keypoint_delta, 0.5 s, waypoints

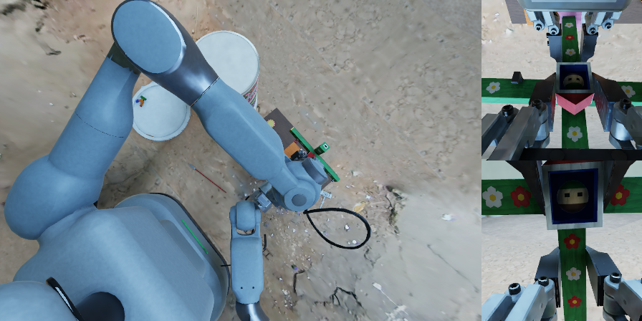R 234 802 133, 75 0 66, 66 0 -75, 22. L 210 752 112, 35 88 31, -66 0 75, 30. Camera 1205, 0 99 14, 100 0 0

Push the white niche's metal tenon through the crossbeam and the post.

R500500500505500494494500506 L506500506521500478482500522
